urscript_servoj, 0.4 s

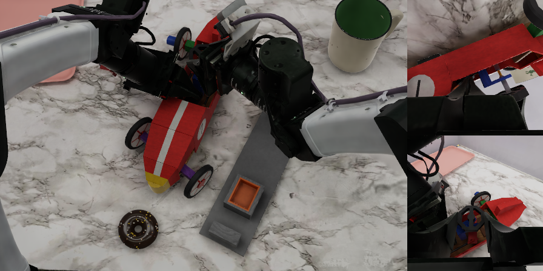R joints 39 118 55 57 -8 -1, 419 47 116, 70 71 -10, 71 -70 -1, 46. L joints -20 116 79 -35 26 -85, 372 70 65, 12 -50 -86, 87 -36 33, 0. Camera 1 -1 697, 41 6 -91, 4 -100 -5
servoj([0.6870, 2.0530, 0.9610, 0.9906, -0.1362, -0.0138]) # right
rq_move(119) # right
servoj([-0.3500, 2.0227, 1.3716, -0.6172, 0.4534, -1.4901]) # left
rq_move(255) # left

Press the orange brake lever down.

servoj([0.6959, 2.0552, 0.9480, 1.0102, -0.0940, 0.0187]) # right
rq_move(157) # right
servoj([-0.3553, 2.0108, 1.4275, -0.7279, 0.4109, -1.4828]) # left
